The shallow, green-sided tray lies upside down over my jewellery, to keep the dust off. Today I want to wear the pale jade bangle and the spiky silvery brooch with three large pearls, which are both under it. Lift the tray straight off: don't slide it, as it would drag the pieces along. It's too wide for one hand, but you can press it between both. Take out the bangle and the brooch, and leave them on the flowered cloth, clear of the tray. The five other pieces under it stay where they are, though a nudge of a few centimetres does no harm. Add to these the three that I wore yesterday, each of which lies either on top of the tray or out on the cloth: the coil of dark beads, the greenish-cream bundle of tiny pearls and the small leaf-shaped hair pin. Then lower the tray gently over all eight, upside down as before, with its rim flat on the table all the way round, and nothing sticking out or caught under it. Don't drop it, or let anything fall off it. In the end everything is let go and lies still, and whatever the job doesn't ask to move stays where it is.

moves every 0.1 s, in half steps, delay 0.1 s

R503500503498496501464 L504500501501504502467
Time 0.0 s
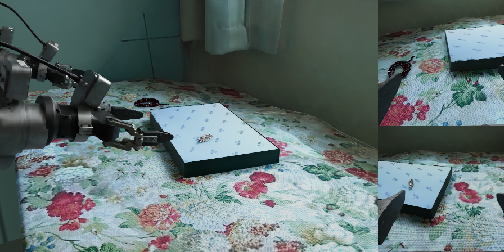C522 R489559395580526555556504417097e353537303 L443565486591530528529501404097e285531453

R508500506496494501464 L510500503501506504467
R515498508494490502472e552502459 L513498506502508506474
R517500511492488503491e561502456 L515498506502510506491
R530502521483476506500 L533496510504522511500
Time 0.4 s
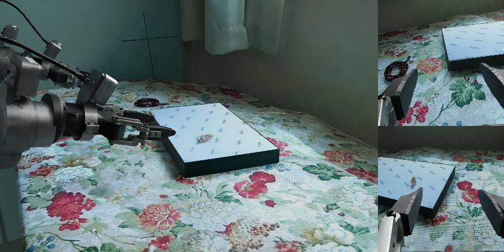C522 R491559396576530558560502420065e362538299 L445565487591533523524503403068e287531460

R541504535476464510500 L549498513506534519500
R563492536471458508500 L564492527512544523500
R566494539472456510500 L571492529513548525500
R570496539470454510500e726456461 L575490534513548525500
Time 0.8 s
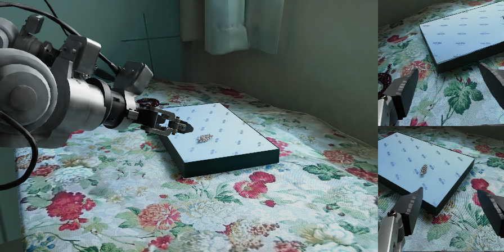C522 R498561404552548570581496442065e392537291 L456566488588548497493508401067e299529482

R569500540470454510500e729428473 L575492529512548528500
R570502538467454509500 L577494533512548528500e638440639
R566506539468454513500 L577494535513548525500e651438616
R572502539468456511500 L574498536513548527500
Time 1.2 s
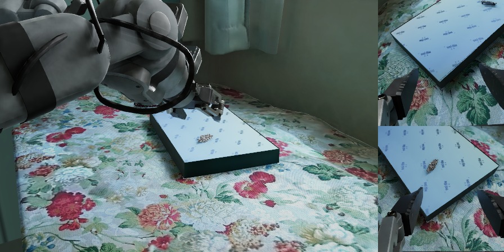C522 R508563414521567571597496475065e433525292 L469565490571565472455510411067e326521507

R577502535468456511500e668412591 L575498534512546530500
R575502536468456511500 L581492534510546528500
R576502538468458511500 L582492531509546527500
R563500529475468508500 L579494534511544526500
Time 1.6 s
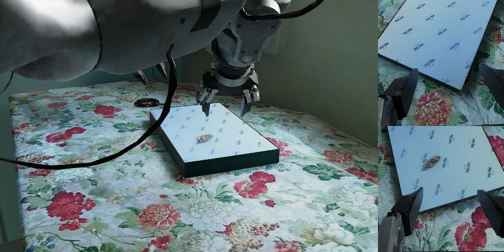C522 R519564421492582556600503509065e462510310 L482565494542579456425503434067e360511515

R551498519481478506500 L574494532511544526500
R534504506489488504500e538450557 L556494528507530521500e652416469
R521500506494494502500e524458532 L537496523504516513500e603428474
R516504497494496500500 L515504526505508509500
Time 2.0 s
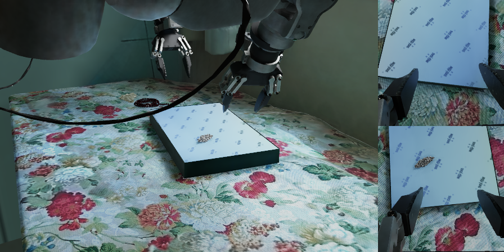C522 R526564424484586548598507520065e473501327 L493564497520586452411495454067e390499511

R508500504494494502500 L511502513503504508500
R506500504 L509500508502504506500
R504500501e506476500 L508500506501506504500
R504500499e504480492 L504502507
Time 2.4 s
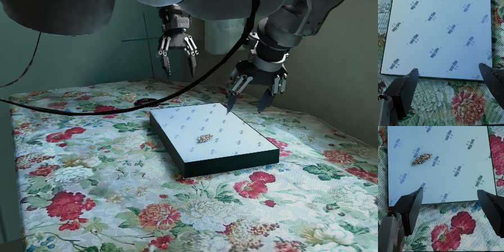C522 R527564426481587546597509523065e475498330 L496564498515586452410492458067e398493508

R504500494 L501502508
hold
hold
hold
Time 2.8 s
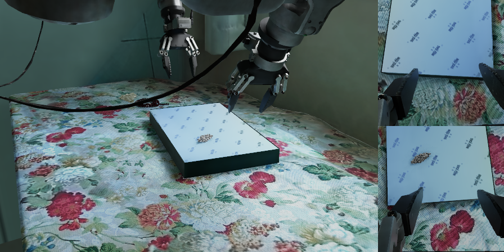C522 R527564425482587545597508523065e475496329 L495565500514587453410492458067e400491507

hold
hold
hold
hold
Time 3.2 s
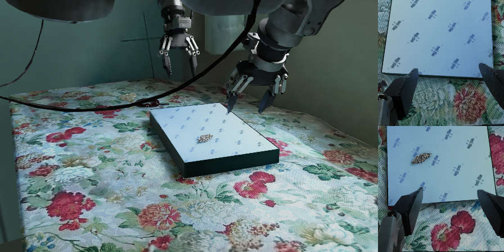C522 R527564425482587545597508523065e475496328 L496565499514587453410492458067e400491508

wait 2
R484516491497508505500 L490512497499492504500
R467530484495514510500 L481526494499484511500
R451546474494516515500 L471538491498480513500
R445548476492516515500 L469542489497480516500
R447544476492516515500e487502462 L471540491496482514500e479502513
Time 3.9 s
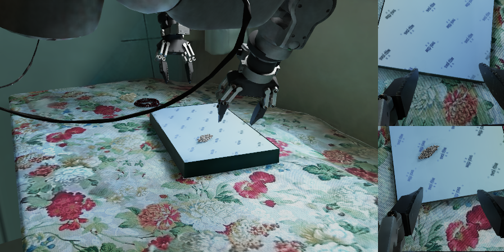C522 R520571420480588544598517510065e473499323 L491570498513588453417484447067e396493510

R452546483494514513500e489500468 L475546489498482513500e481500513
R460552476492512509500 L470552498501482515500
R461548484495510510500 L475546494500484513500
R474542492496506508500 L484542495499492509500
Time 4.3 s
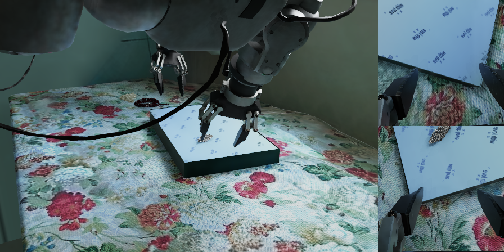C522 R512580417477587543597525500065e470501318 L487579496511588454426476437067e393495511

R489534499 L492536494
R494530502 L497532497500498500500e504500499
R494526502e503494503 L497526499e503494501
R496516499e507486502 L494516506
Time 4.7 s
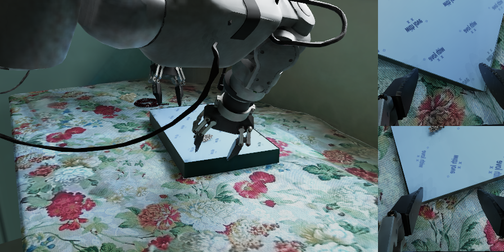C522 R510585417476587543596527499065e470502318 L487585495511588453427475436067e393497510

R500508500 L498508501
R501504504 L503504495
R497504510 L503504490
R494502513 L502502487
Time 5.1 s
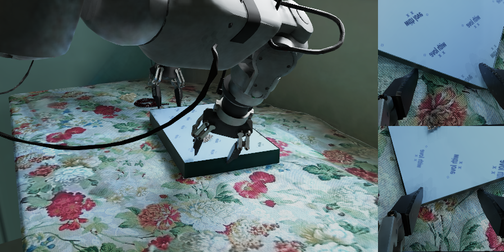C522 R510586418477588542597526499065e471500318 L487586494511588454427475436067e393496511

R492502515e507486508 L503502484e508488499
R491502518e510482509 L504502482e508486499
R491498516 L501500483
R490498514 L501498483
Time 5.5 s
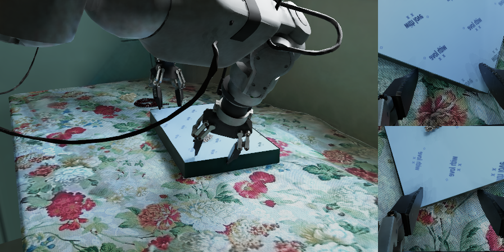C522 R511587418477588541597526497065e472499319 L487586494511588455428476435067e394494511

R490498514 L501498483
R491498516 L501498483
R491498516 L501498483
R488496515 L501498483
R488496515 L501498483
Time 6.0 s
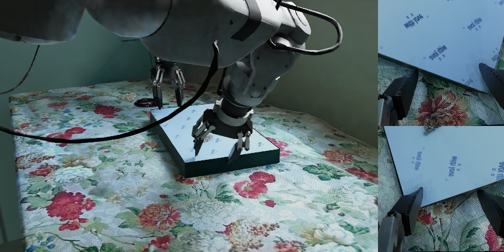C522 R511587418478588541597526497065e472498319 L487586494511589455428476435067e394494511

R488496515 L501498483
R488496515 L501498483
R488496515 L501498483
R488496515 L501498483
R488496515 L501498483
R488496515 L501498483
R488496515 L501498483
R488484515 L501486483
R488470515 L501474483
R489450517 L503452484
R489436518505496503500 L504438486
R489430518505496503500 L504432488
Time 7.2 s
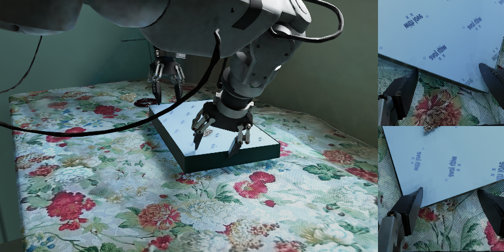C522 R511581418477588541597526497065e472494318 L487580494511589455428475435067e393491513

R488432515e516426497 L504434486e499456511
R490456514 L505458484e504466505
R490480514 L503480484
R486494515 L499496485
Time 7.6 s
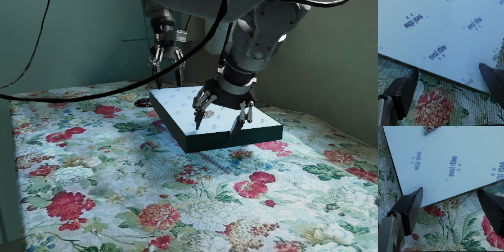C522 R511573418477588541597526497065e474486317 L487572494511589455428476435067e392485514

R486492515 L502496487
R487492517 L502494487
R487492517 L502494487
R487492517 L502494487
R487492517 L502494487
R487492517 L502494487
R487492517 L502494487
R487492517 L504494486
R487492517 L504494486
R487492517 L502494487
R482492515 L497494486
R475492515 L491494486
R467492513 L482494483
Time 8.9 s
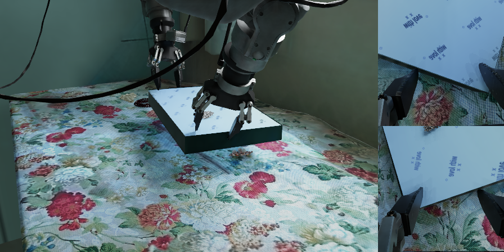C522 R510573418478588541597526498065e474484316 L486572494511589455428476435067e390485516

R460492512e498476488 L476494481
R439490506e497462478 L454494476e458480525
R423490503 L436494473e441474531
R426490506503494501500 L439494476
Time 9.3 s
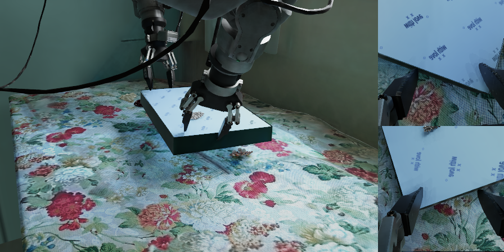C522 R502573417478588542597526497065e473480312 L478572493512588455429476434067e382483519

R423492505e492470477 L441494476
R420490502 L436492473
R423490503503496501500 L439494474
R421492504 L438494473
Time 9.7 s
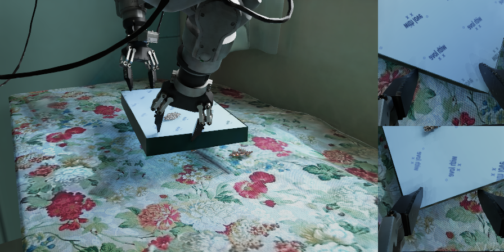C522 R489573415478588541597526497065e470476306 L465572491511589455428476435067e370480524

R416490501 L433494470e441482514
R422490501503494503500 L438492473e449480511
R420490502503494503500 L436492473
R419490504e490482482 L433492472
